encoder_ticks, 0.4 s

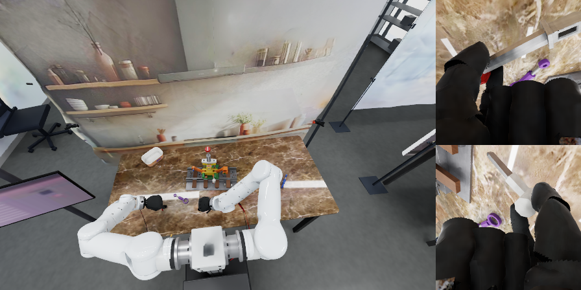R joints 5 -74 -55 -111 -43 24 -1, 317 26 70, -1 -2 -100, -41 -91 2, 18, tips 13 -127 205, 18 -156 188, -24 -127 100, -12 -128 91, 9 -120 81. L joints 35 -20 8 -72 85 -32 58, 337 331 43, -18 -13 -98, 48 -88 3, 10, tips -15 134 199, -9 145 188, -28 125 101, -16 123 93, 2 118 87. Camera -116 -40 1262, 62 -4 -79, -9 -100 -2
2107,1210,1424,785,1559,2316,2033,18,13,-127,205,18,-156,188,-24,-127,100,-12,-128,91,9,-120,81,2449,1820,2133,1226,3016,1688,2704,10,-15,134,199,-9,145,188,-28,125,101,-16,123,93,2,118,87

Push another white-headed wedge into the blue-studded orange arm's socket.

2223,1298,1416,766,1533,2170,1950,0,13,-128,205,18,-156,188,-24,-127,100,-12,-128,91,9,-120,81,2462,1835,2120,1111,3025,1816,2616,0,-15,134,199,-9,145,188,-28,125,101,-16,123,93,2,118,87
